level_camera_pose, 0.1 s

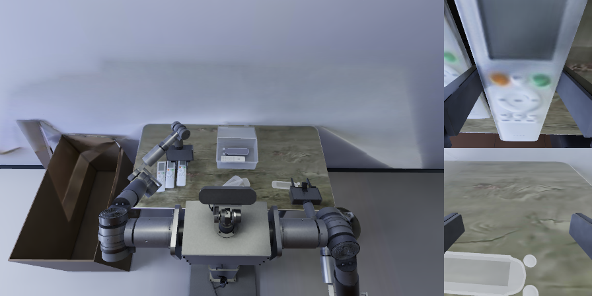R 448 1286 566, 2 36 93, 100 -1 -2, 80. L -231 1321 665, 0 95 -31, 100 1 2, 50. Camera 1370, 1 86 52, 100 -1 0
R612821392502536593600499498080 L442830416500595469600501502050

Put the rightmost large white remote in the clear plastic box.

R612821392502536593600500498080 L449819418505595470599500516009
